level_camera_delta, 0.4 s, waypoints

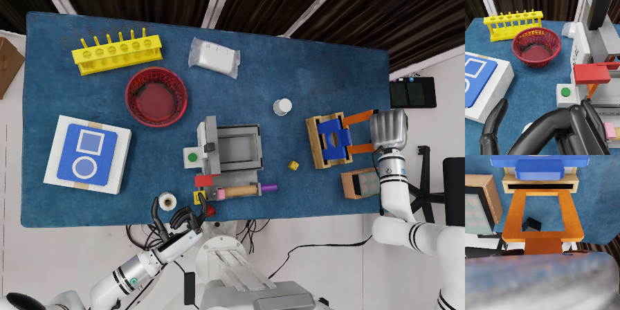R 620 720 126, 48 87 11, -20 -1 98, 49, tips -13 92 125, -29 132 148, -26 72 85, -38 80 64, -56 81 57. L 61 736 -57, -8 64 76, 100 0 10, 92, tips 31 76 130, 46 158 137, 41 79 83, 54 82 67, 68 86 54. Camera 949, 25 97 6, 97 -25 0

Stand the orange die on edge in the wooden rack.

R501515498499501499475t500499501i500499500 L500500500500500500506t500501500i500500500
